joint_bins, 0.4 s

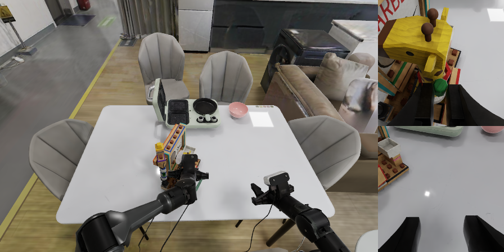R joints 14 41 -33 2 30 -2, 237 -217 223, 78 23 -58, 29 -96 1, 39. L joints -55 90 -62 54 43 -82, 331 51 184, 74 -6 -66, -8 -100 1, 10. Camera -74 79 875, 69 -4 -73, -3 -100 2

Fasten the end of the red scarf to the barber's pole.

128 128 128 128 128 128 119 128 119 126 120 132 140 19
